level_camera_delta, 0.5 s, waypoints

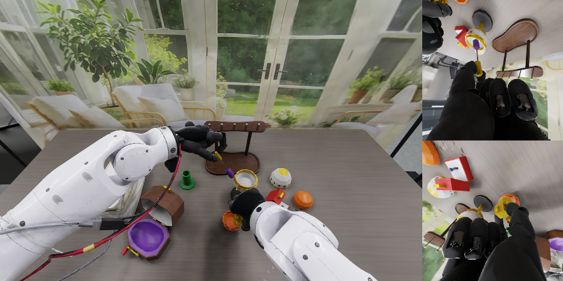R 91 529 236, -8 100 -3, 17 -2 -99, 21, tips -16 -134 205, -4 -156 196, -10 -118 108, 4 -116 107, 15 -113 96. L 25 388 354, 70 67 -24, 42 -11 90, 9, tips -6 147 194, 0 151 178, -8 128 111, 4 125 96, 20 119 86. Camera 616, 0 68 73, 100 0 0

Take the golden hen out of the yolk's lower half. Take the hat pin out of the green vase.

R518498490500465499479i500500500 L526487487498502487491t500501500i500500500
